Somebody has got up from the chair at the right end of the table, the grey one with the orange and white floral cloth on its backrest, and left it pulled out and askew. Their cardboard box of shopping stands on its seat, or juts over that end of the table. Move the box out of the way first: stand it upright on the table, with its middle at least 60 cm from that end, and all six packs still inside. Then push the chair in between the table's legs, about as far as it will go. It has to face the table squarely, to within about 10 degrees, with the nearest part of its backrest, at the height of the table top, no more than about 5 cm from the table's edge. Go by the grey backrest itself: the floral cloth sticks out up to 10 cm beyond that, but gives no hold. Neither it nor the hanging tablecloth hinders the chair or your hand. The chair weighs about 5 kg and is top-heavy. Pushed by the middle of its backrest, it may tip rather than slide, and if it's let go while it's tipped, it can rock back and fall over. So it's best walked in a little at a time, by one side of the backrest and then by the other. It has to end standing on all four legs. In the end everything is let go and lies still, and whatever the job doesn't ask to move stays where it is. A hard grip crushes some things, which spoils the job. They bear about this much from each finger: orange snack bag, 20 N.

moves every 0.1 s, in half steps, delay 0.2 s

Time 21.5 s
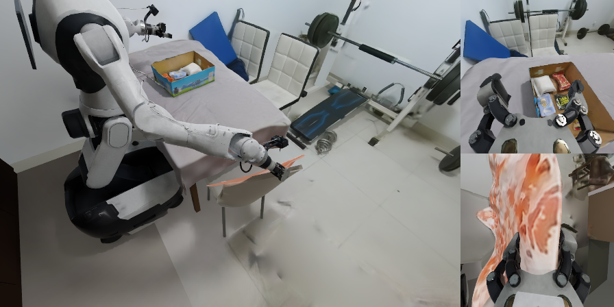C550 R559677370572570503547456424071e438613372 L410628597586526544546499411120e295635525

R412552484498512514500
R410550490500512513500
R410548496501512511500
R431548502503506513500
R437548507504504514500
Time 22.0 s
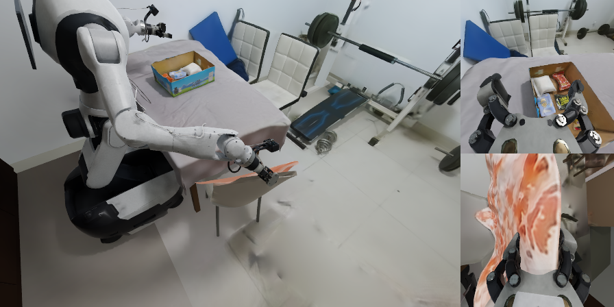C550 R547678363571570493536455418070e426614365 L410628597586526544546499411120e295635525

R432548506503506513500
R432550503503508513500
R441550505501504514500
R447548511503502515500
R447550508503502515500
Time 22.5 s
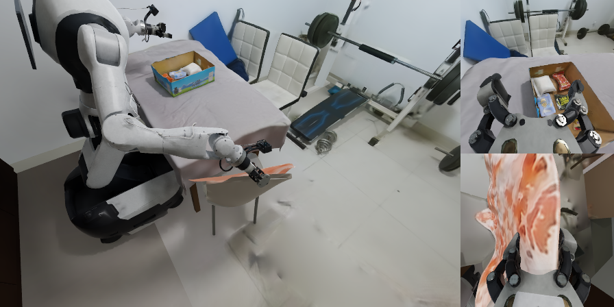C550 R539678362571569488529455416070e419615362 L410628597586526544546499411120e295635525

R447548508503502513500
R447548508503502513500
R447550508503502513500
R448550509503504515500
R451550509503502515500
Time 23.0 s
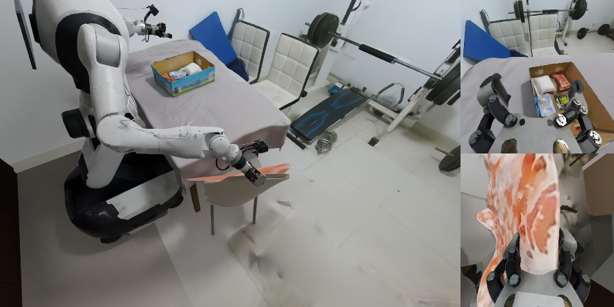C550 R536677362571569486527455415070e415616361 L410628597586526544546499411120e295635525

R457550511504500514500
R460548511504498514500
R463548513503498513500
R463548513503498513500
R464548515504498514500
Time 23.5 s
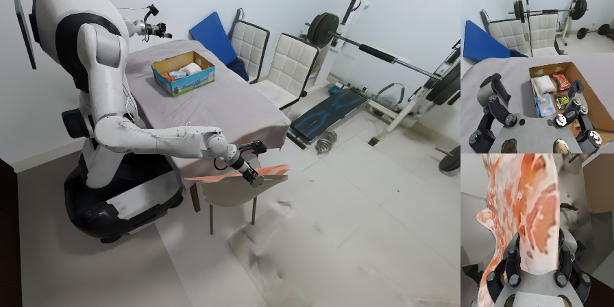C550 R534678361570569484525455414070e413616361 L410628597586526544546499411120e295635525

R464546515504496514500
R466546516504496514500
R466546516503498513500
R478546523503494513500
R492548532503488513500
R501548543503484513500
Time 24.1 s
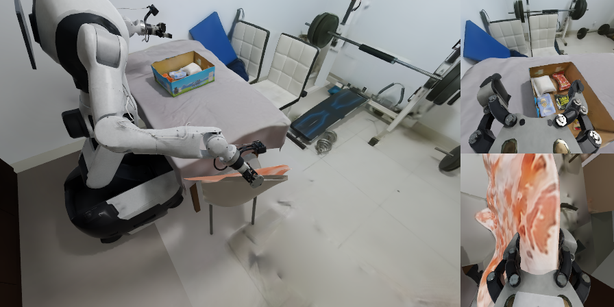C550 R534678361570569484525455414070e414616361 L410628597586526544546499411120e295635525

R505546554504482514500
R509546562504480514500
R509548567505478512500
R505552569505478512500
R504550573504478514500
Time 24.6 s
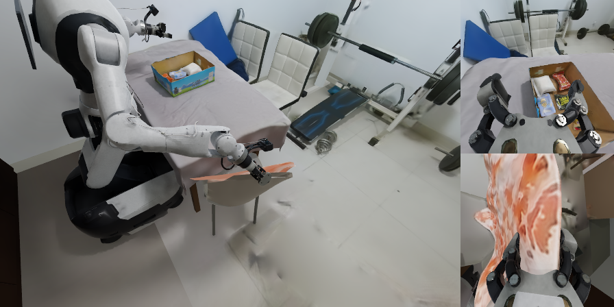C550 R542678365571570488531454417071e421615363 L410628597586526544546499411120e295635525

R500500500500500500500
R500500500500500500500
R502508501
R502504504
R496502505
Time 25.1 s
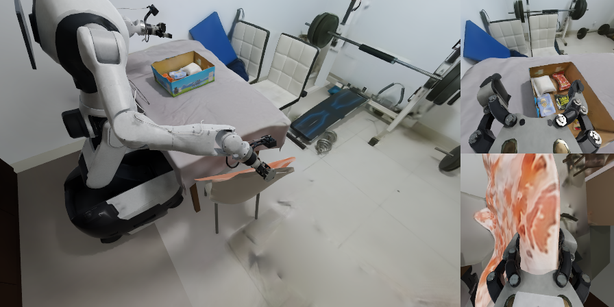C550 R547678369571570492536454418071e426614365 L410628597586526544546499411120e295635525

R496502505
R496502505
R498500506
R499500504
R499502504
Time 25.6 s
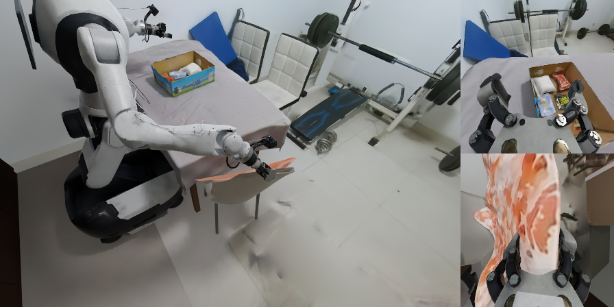C550 R547678369571570492536454419070e426614365 L410628597586526544546499411120e295635525

hold
hold
R498510512
R496518520
R493526528
R489534535
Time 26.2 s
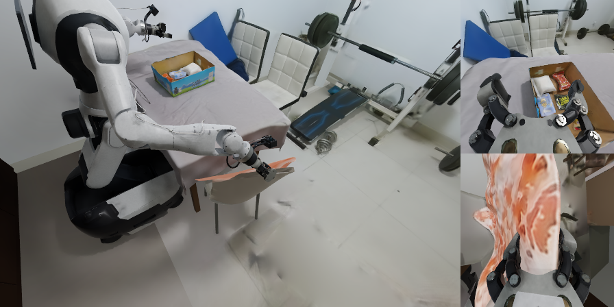C550 R547678369571570492536454419070e426614365 L410628597586526544546499411120e295635525

R494534545502492504500
R498534553503486505500
R503536559504482508500
R504540563504480508500
R505542569502478510500
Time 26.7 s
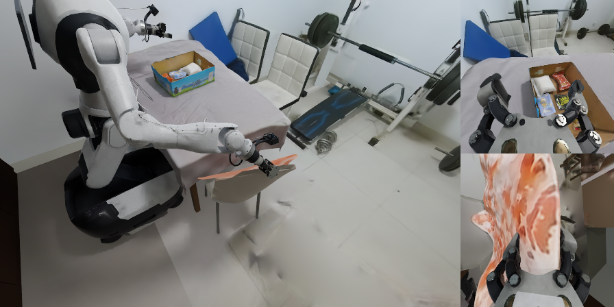C550 R552677374574567493536452420071e430616368 L410628597586526544546499411120e295635525

R505540566502480510500
R506538562502480510500
R506538565502480510500
R504538563504482508500
R501538558502482507500
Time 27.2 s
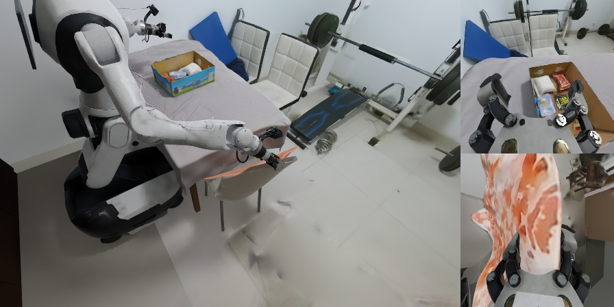C550 R558678383574568502546452426071e435616372 L410628597586526544546499411120e295635525

R480536540502490507500
R457536527504498508500
R442536517504502508500
R435540503502506510500
R429540498502506510500
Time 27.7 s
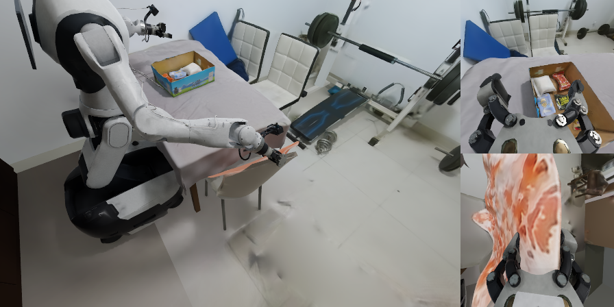C550 R559677387574567505549452427071e436616374 L410628597586526544546499411120e295635525

R423536499501508508500
R419536498500508510500
R419536498500510510500
R418536499502510510500
R421536502502508510500
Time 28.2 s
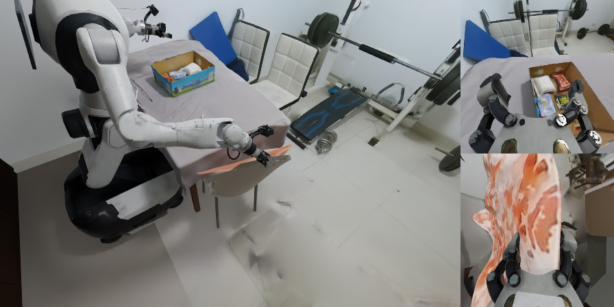C550 R547677385574567498541452423071e426616367 L410628597586526544546499411120e295635525

R439536504502504510500
R445536506502504510500
R444536505501506508500
R445538504500504510500
R451538506501502511500
